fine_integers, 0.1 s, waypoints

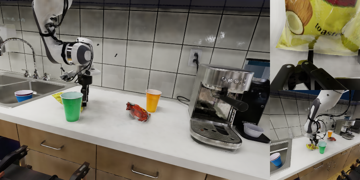R 605 122 17, -2 -1 -100, 91 42 -2, 70. Camera -29 -272 329, 94 17 -28, 21 -97 10
60529,12205,1741,-16787,-26425,316,6968

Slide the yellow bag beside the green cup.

56738,18046,2241,-12676,-28724,24,6976
